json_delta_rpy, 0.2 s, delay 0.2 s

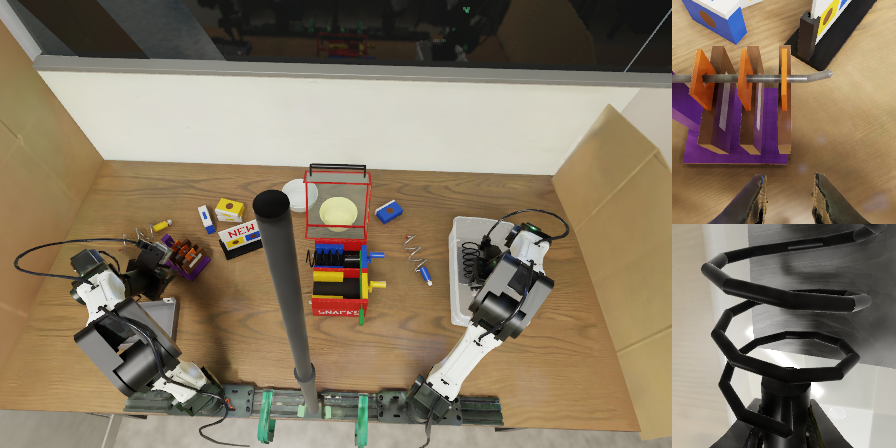R 320 -431 48, 2 26 -96, -9 -96 -27, 20. L 287 393 123, 63 -33 -71, -46 -89 0, 24. Camera -112 -36 1008, 54 0 -84, 3 -100 2

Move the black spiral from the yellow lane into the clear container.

{"right": {"position": {"x": -0.2, "y": -0.4, "z": 0.7}, "grip": 0.00}}
